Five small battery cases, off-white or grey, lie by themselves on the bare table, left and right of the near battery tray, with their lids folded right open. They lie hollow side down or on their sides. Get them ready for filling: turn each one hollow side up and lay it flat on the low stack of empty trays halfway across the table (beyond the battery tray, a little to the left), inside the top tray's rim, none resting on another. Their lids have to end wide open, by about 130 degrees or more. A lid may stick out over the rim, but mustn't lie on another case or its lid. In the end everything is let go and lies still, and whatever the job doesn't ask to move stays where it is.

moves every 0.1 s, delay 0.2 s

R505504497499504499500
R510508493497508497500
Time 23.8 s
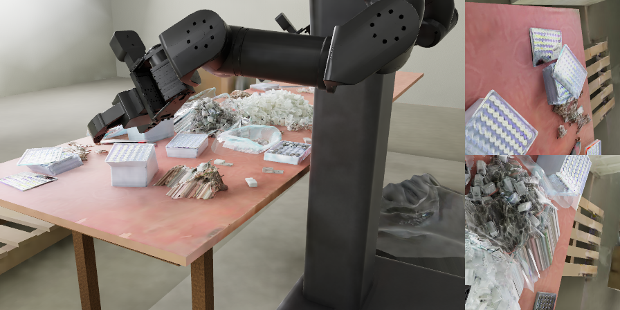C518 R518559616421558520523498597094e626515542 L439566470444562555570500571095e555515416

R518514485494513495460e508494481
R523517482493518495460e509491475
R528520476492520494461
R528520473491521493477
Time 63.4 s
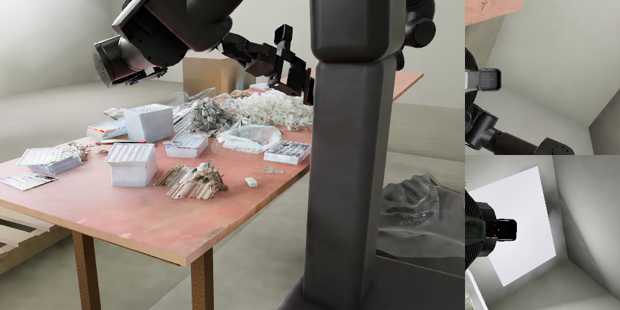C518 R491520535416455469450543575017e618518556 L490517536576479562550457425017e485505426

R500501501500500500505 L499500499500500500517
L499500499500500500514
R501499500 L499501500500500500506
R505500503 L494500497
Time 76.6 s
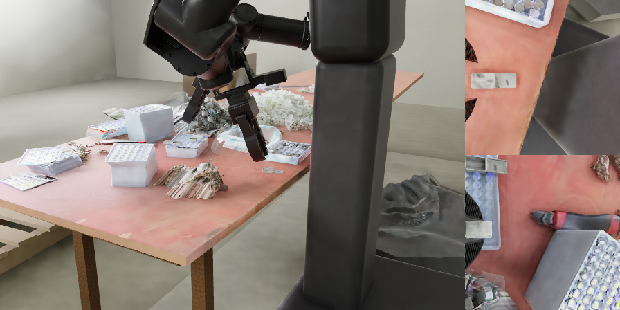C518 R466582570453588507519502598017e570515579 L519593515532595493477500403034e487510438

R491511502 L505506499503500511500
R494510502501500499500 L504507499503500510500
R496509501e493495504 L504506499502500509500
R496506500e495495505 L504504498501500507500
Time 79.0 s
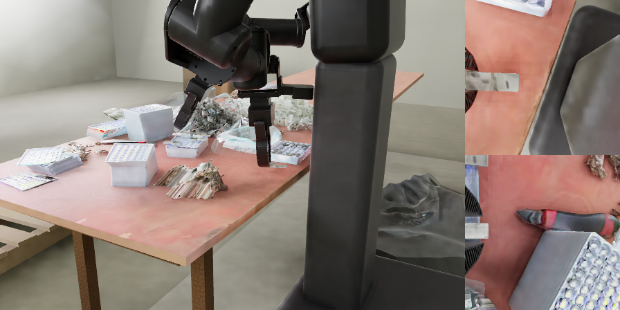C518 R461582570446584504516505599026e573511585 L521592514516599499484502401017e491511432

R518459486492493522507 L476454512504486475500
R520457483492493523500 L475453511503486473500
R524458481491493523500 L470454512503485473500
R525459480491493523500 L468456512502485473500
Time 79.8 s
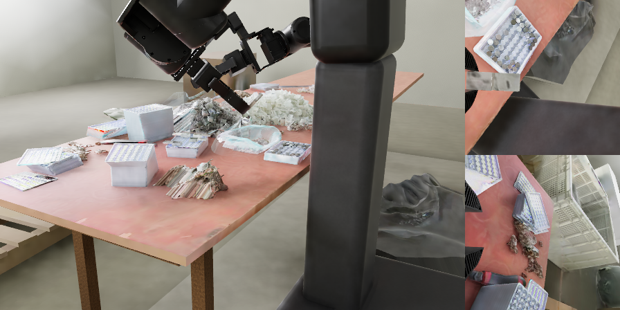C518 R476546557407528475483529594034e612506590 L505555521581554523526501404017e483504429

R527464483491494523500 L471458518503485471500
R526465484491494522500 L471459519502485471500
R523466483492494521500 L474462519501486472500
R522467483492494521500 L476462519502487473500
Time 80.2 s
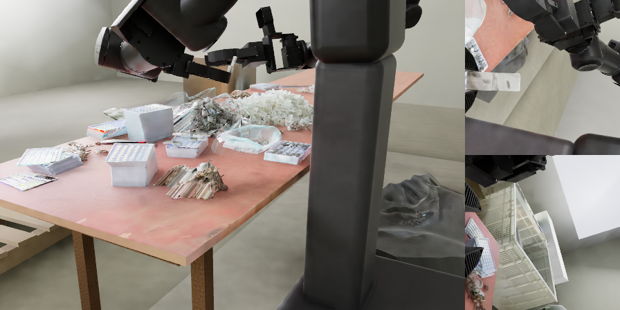C518 R487528549407491464463531588034e621507584 L494538529590515541543487411017e484506433

R517474485493495517500 L482469517502489478500
R511481487495497512500 L487476515501491483500
R504488491497498508500e498509484 L494484511501494489500e499499500
R500494492498499505500e496508486 L499490507501497493500e498498499
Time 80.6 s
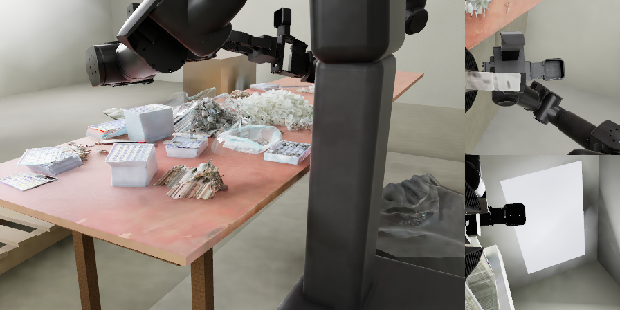C518 R493517543415467460451527583034e621510577 L488526535583489554550474418017e485508435

R499498498 L501496503
L500497502
L499497502
L499497502
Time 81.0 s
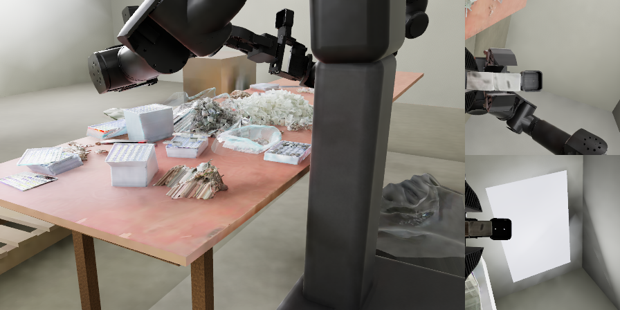C518 R493516542416464460450527582034e620512574 L488525536582485556550472418017e485508435

L499497501
L499497501
L499498501
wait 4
R496500498
R491500495
R489500495
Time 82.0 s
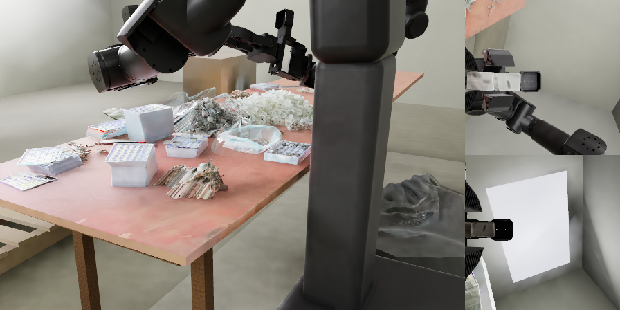C518 R492516541416464460449527582034e619513574 L488524537582485556550472418017e485508435

R491500496501500500500
R494500497
R494500497
R493500497
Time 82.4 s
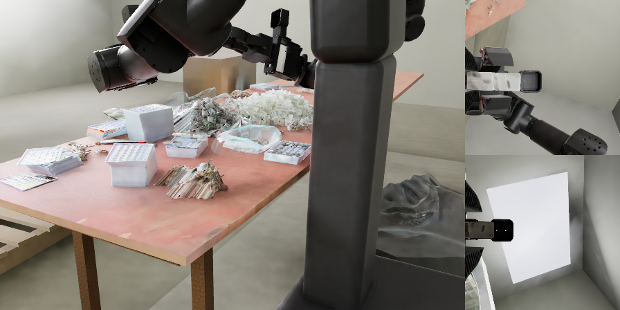C518 R488516539416464460449526582034e617514573 L488524537582485556550472418017e485508435

R495499498
R496500498
R495500498
R496500499500500501478
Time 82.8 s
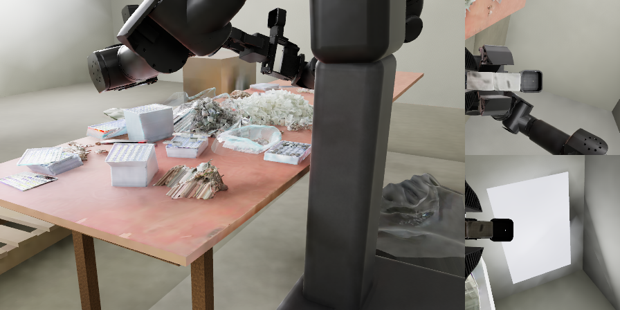C518 R487516538416464459449526582034e616515572 L488524537582485556550472418017e485508435

R498500500500500501478
R499500499500500500483
R499500500500500500494
R500500500500500500495
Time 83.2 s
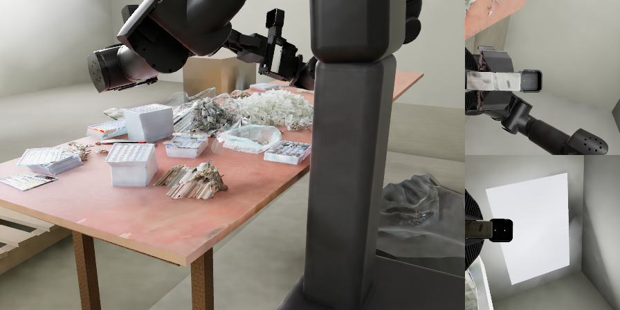C518 R486516538416463459449525582017e615515572 L488524537582485556550472418017e485508435

R500500500500500500495
R500500500500500499495 L500500500500500500517
R500500500500500499505 L500500500500500500517
R501499501 L500500499500500500514
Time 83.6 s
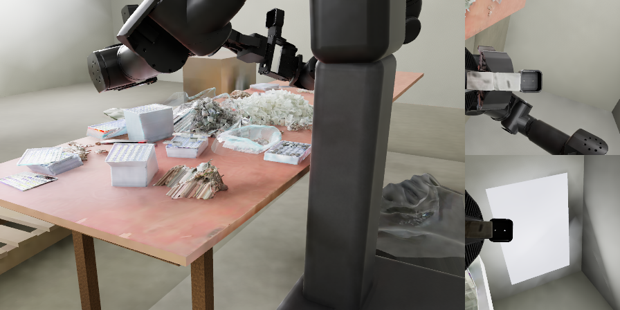C518 R486516538416463459449525582017e615515572 L488524537582485556551472418020e485508435

L500500499500500500506
R505499504 L495501497
R509499506 L491502494
R507504511502501496500 L492501496
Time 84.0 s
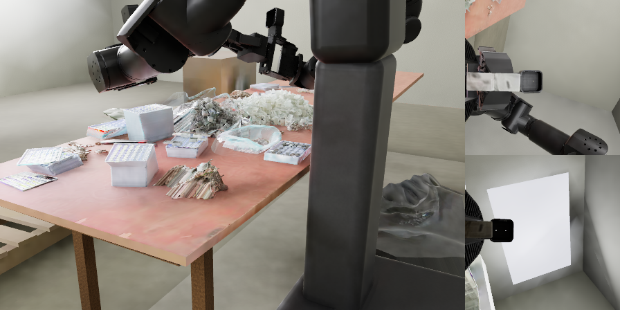C518 R486516538416464459449526582017e616514573 L488525536582484555550472418033e485507435

R504508514503503491500 L496499498e494495497
R495520517505505484500 L498499498e494494496
R487530517507506479500 L498501497
R482534518509506476500 L498500498
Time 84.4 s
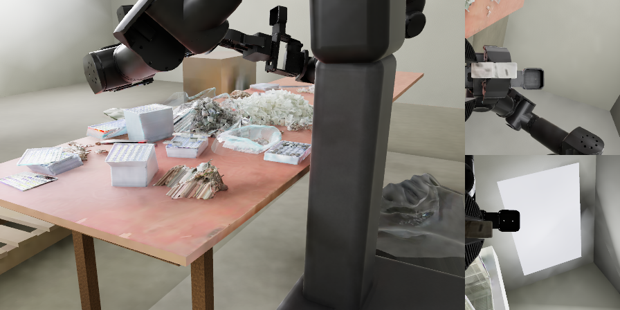C518 R486523545409482463459530586017e620510580 L486524535582484555550473418034e483506434

R479535517509506475500 L498499498
R479536514509507475500e487499512 L499499498
R479537512509507475500e479506505
R480537511509507475500
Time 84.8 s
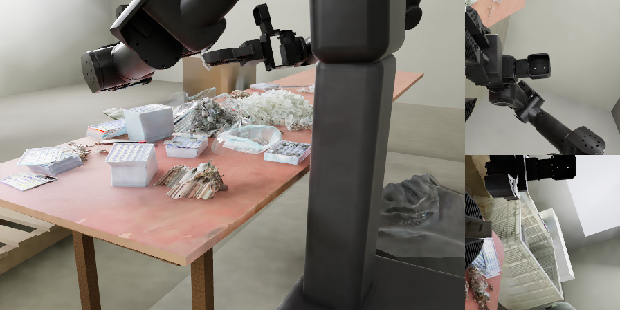C518 R480539551406519472478531593017e617507586 L485524534582485556550472418034e483506434

R479536512509507475500
R481538509509507475500
R482541509509507475500 Le495495498
R484541507508506475500 Le495495498
